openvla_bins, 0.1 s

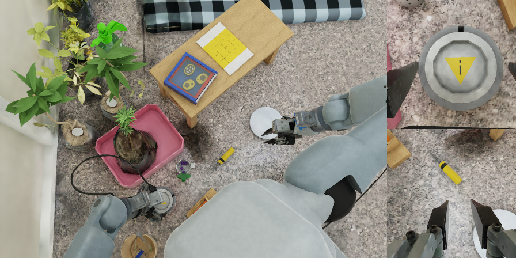R 241 33 1288, -57 26 78, -10 -96 25, 26. L -115 253 1350, 42 5 91, 42 88 -24, 94. Camera 1436, 0 -25 -97

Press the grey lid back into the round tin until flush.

128 128 128 128 128 128 65 128 128 128 128 128 128 236
